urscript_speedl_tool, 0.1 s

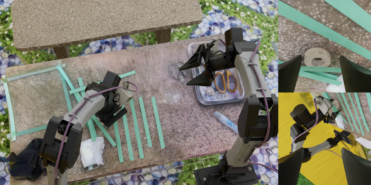R 169 993 497, -85 52 6, 45 79 -43, 68. L -142 1198 398, 8 100 5, 67 -1 -74, 68. Camera 1212, 0 92 40, 100 0 0

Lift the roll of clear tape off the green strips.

speedl(in_tool([-0.006, 0.002, 0.000, 0.00, 0.00, 0.00]), a=5) # right
rq_move(54) # right
speedl(in_tool([-0.010, -0.005, 0.018, -0.01, 0.01, 0.06]), a=5) # left
rq_move(57) # left
